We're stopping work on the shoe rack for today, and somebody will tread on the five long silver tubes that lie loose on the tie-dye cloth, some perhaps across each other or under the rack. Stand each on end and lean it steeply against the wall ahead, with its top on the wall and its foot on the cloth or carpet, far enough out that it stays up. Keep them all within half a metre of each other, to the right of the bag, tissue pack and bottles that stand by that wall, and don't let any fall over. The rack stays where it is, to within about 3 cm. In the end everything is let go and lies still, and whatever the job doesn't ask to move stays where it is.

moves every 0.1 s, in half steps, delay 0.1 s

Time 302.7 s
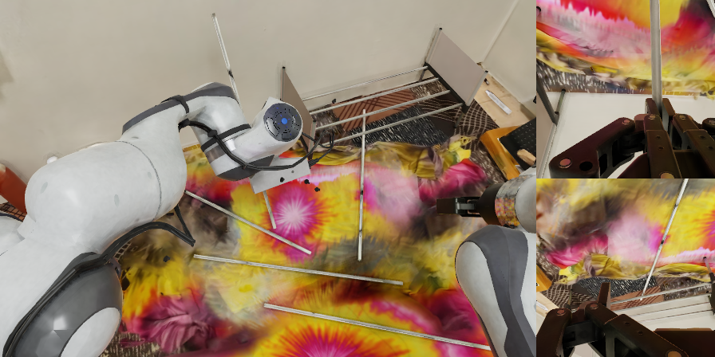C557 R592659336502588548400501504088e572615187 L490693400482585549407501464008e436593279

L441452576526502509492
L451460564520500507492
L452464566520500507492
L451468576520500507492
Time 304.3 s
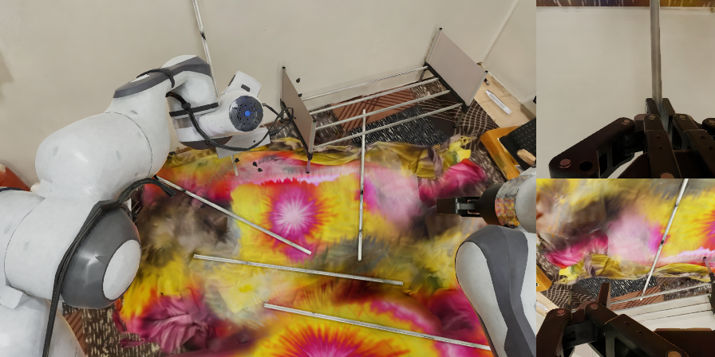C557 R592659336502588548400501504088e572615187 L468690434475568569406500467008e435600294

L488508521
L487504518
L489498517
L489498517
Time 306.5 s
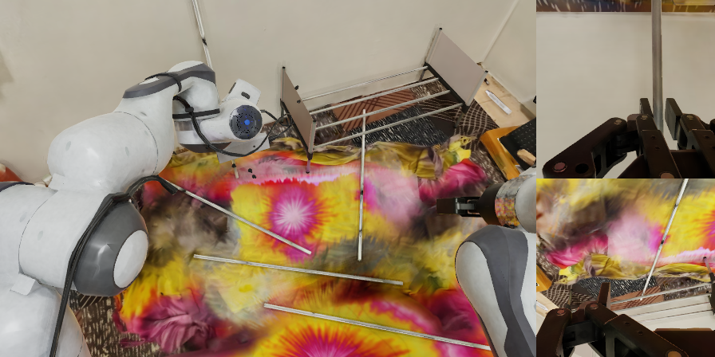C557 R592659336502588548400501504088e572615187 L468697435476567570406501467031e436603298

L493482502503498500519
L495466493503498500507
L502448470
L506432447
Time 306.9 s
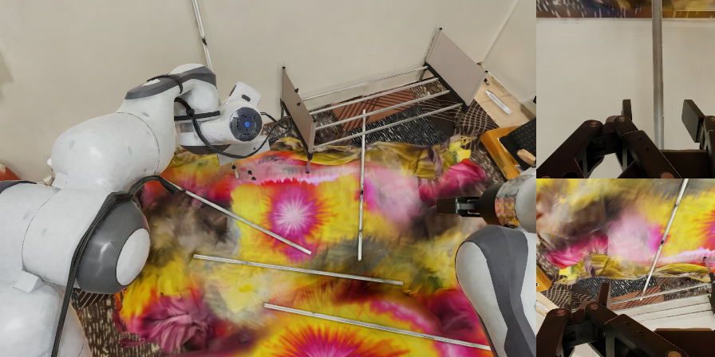C557 R592659336502588548400501504088e572615187 L469698435476568570405501467050e436603298

L505438417491490495500
L498452391480482493500
L488464400477482493500
L481486405470480493500
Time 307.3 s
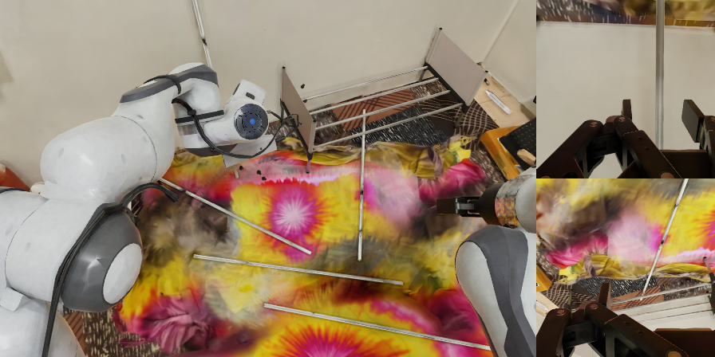C557 R592659336502588548400501504088e572615187 L472693428477571567407503465050e436600293

L476506411465478489500
L473526414459474486489
L473534417457474482489
L474540423456474481489
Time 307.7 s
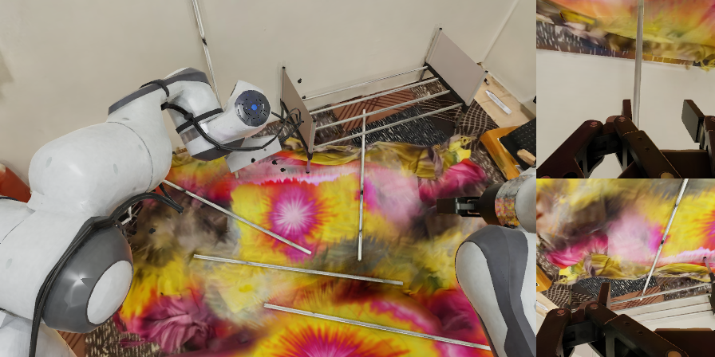C557 R592659336502588548400501504088e572615187 L471697416476584549412503452039e435597288

L474540426456476478500
L477544431457476477500
L482548435460476474500
L485554437459476471500
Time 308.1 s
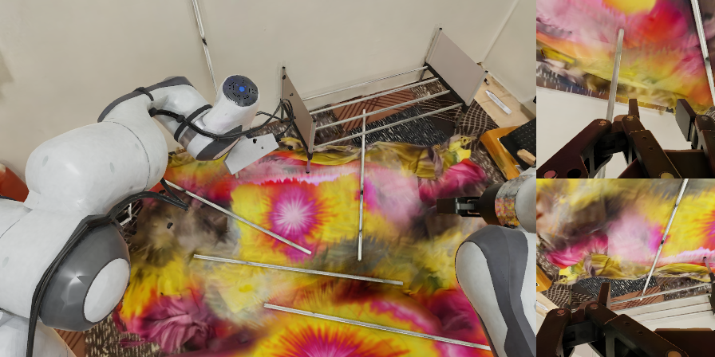C557 R592659336502588548400501504088e572615187 L468704407481594529420502440038e434597289

L488558440458478469500
L490560444459478468500
L491560448460478466500
L495558451462478465500
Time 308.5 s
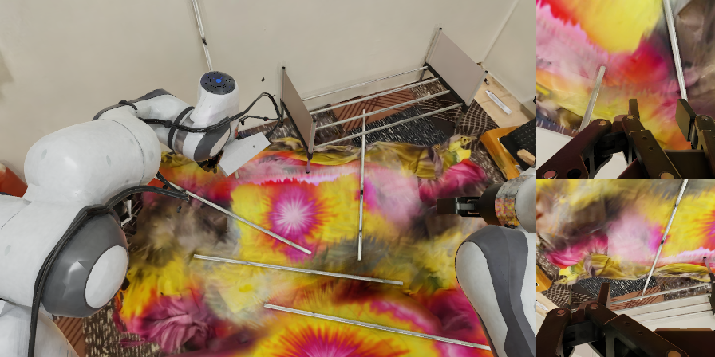C557 R592659336502588548400501504088e572615187 L466713401491599511427501431038e432599292

L498556453463478463500
L501556456466478460500
L502554457467478459500
L504556459468478457500
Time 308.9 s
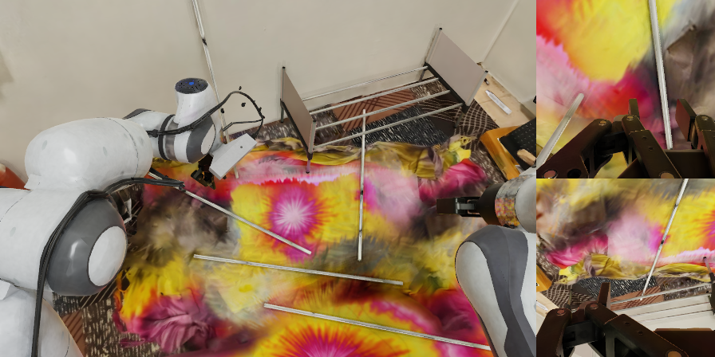C557 R592659336502588548400501504088e572615187 L464724395507600495437500422038e429602297

L505552460469480456500
L510534469477486465500
L512526476484490473500
L517518480488494477500
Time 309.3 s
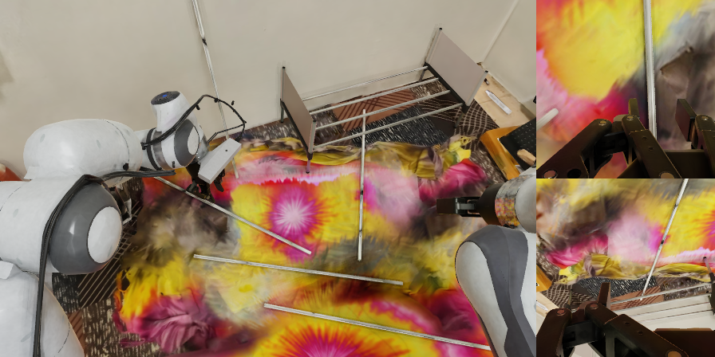C557 R592659336502588548400501504088e572615187 L462735391523596484446499416038e425605303

L520514483491496479500
L519510487493496481500
L515508489494498482500
L515504492496498483500
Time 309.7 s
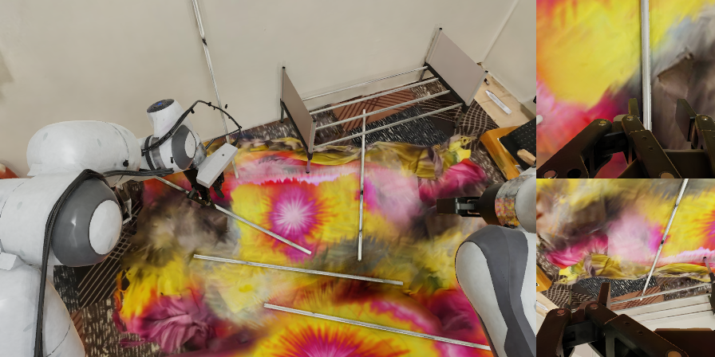C557 R592659336502588548400501504088e572615187 L462740388528594481449498414038e424608306

L515502495496498483500
L517502496499498483500
L515502497499498483500
L514500499499498483500
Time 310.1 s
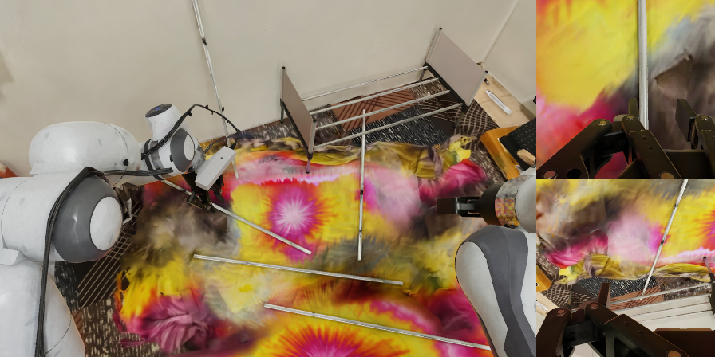C557 R592659336502588548400501504088e572615187 L462743387531593479450497414038e423609307

L514494499499498486500
L514488502500498487500
L517484504500498487500
L519482503500498487500
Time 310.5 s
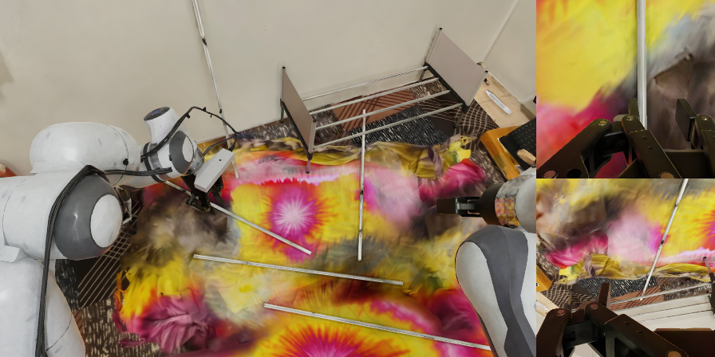C557 R592659336502588548400501504088e572615187 L461745387532592478450497413038e423610308

L517482504500500487500
L517482504502500488500
L516482503502500488500
L516482503502500488500
L516482503500500487500
L516482503500500487500
L516482503500500487500
L516482503500500487500
L516482503500500487500
L512484502501500490500
L506488500500500494500
L504490498
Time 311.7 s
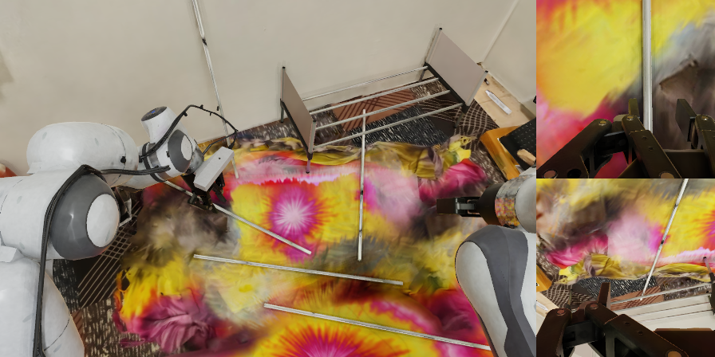C557 R592659336502588548400501504088e572615187 L463743388536591479450500413038e422610308

L504492495
L504492495
L504494495
L503494497
L503494497
L503494497
L503494497
L504494495
L502494494
L501494496
L501494496
L501494496
L501500498
L503506500
L505510504
L505516504
L503522505
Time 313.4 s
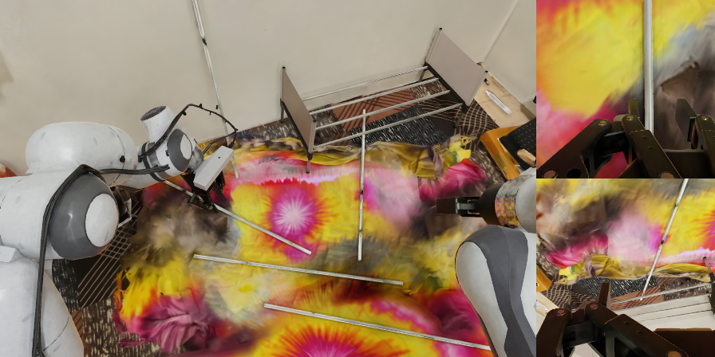C557 R592659336502588548400501504088e572615187 L463743388537591479451500413038e422610308

L503524505
L505526507
L504526508
L502524510
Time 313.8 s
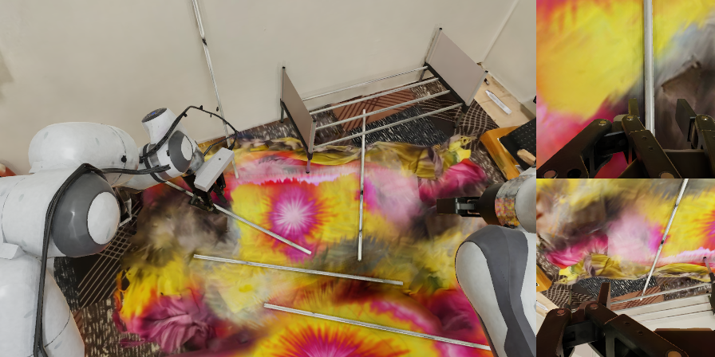C557 R592659336502588548400501504088e572615187 L464745387537590478450499413038e421611309

L502526510
L502528510
L502526510
L502526510
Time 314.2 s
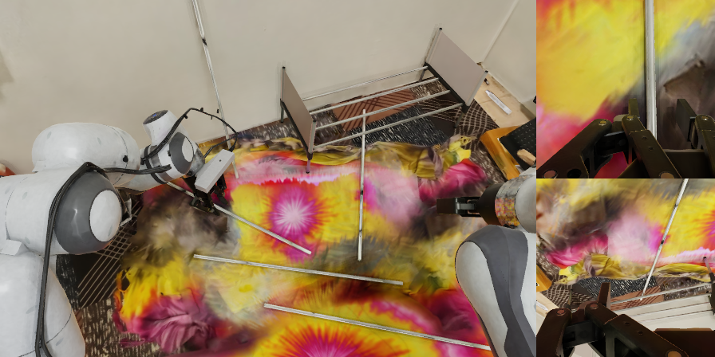C557 R592659336502588548400501504088e572615187 L464747387538590477450499413038e421613311

L502524510
L502524510
L501524508
L501524508
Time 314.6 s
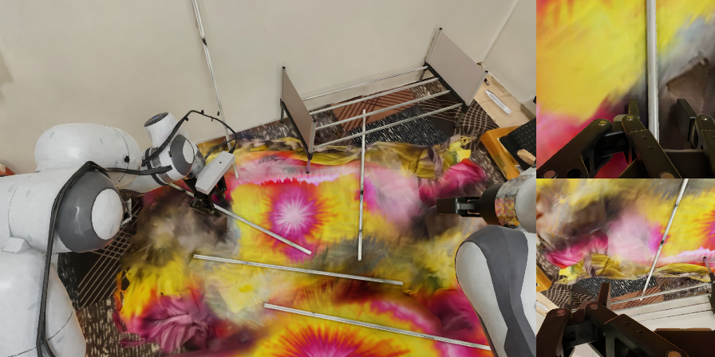C557 R592659336502588548400501504088e572615187 L464750387538590477450499413038e421614312

L501524508
L501528508
L500500500500500500500
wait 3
L498500499500500500462
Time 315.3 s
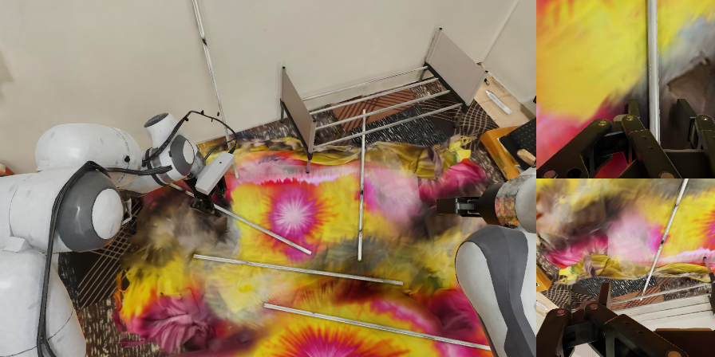C557 R592659336502588548400501504088e572615187 L464750388538590478450499413038e421614312

L498502499500500500462
L498502499500500500462
L497498497500500500477
L497498497499500502492
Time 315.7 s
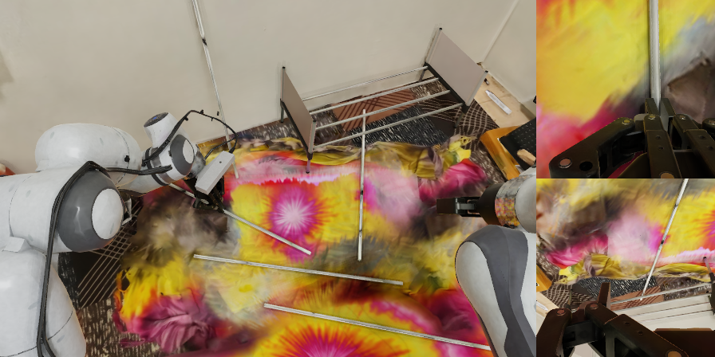C557 R592659336502588548400501504088e572615187 L464749388538590478450499413008e421614312

L497498497499500502493
L497498497499500502493
L497498497
L497498497
L497498497
L496498499
L496498499
L496498499
L496498499
L496500499
L496500499
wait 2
L498474499
L498452499
L500408500507506511493
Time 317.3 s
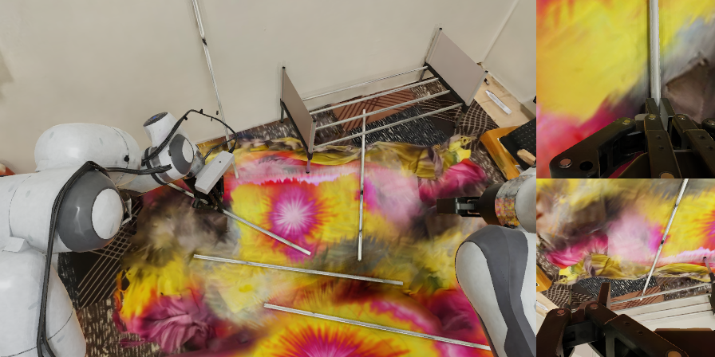C557 R592659336502588548400501504088e572615187 L464748387538589477450499413007e422612310

L497372500513510519493
L496362499518518531493
L494368495523522541493
L491382492528524545493
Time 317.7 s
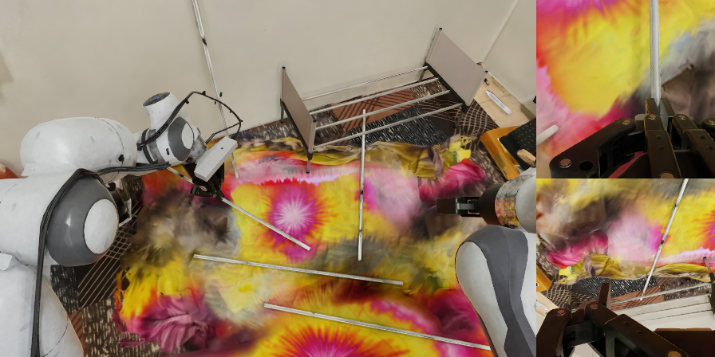C557 R592659336502588548400501504088e572615187 L465732390531593480445500417007e424606304

L488394492531524544493
L484402497532524543493
L482404503533524541493
L481404510536526538493
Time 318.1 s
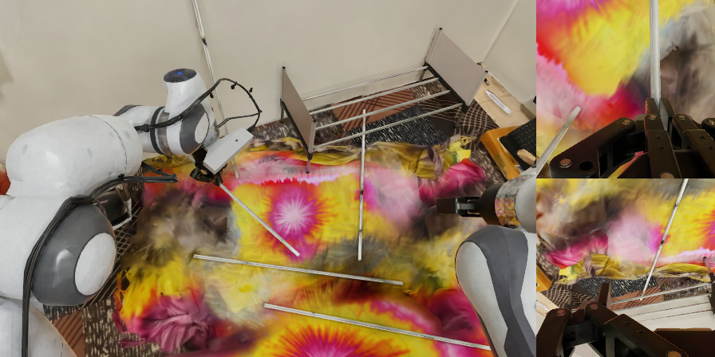C557 R592659336502588548400501504088e572615187 L465714391509599492435500424007e428598292

L481404513537526537493
L482404521538526535493
L482404527541526532493
L483406535542526531493
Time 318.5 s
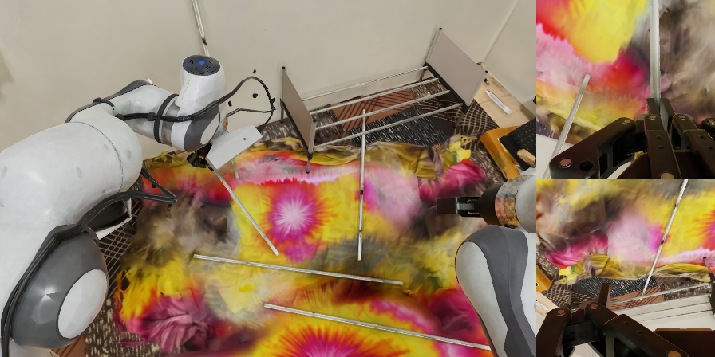C557 R592659336502588548400501504088e572615187 L463699394491599508425499434007e430594282

L484408541544528529493
L485412548545528528493
L486416554546528526493
L485422561546528523493
